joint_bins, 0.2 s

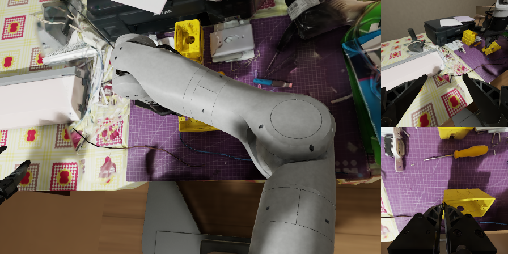R joints -22 -81 3 -73 158 28 -87, 403 36 60, -4 -6 -100, 4 -100 6, 2. L joints 122 -79 -152 -121 1 28 -82, 264 401 174, 76 -32 -57, -40 -92 -2, 82. Camera 152 -203 860, 25 24 -94, 7 -97 -23

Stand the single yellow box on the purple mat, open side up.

134 111 116 157 140 123 129 0 128 128 128 128 128 128 128 255
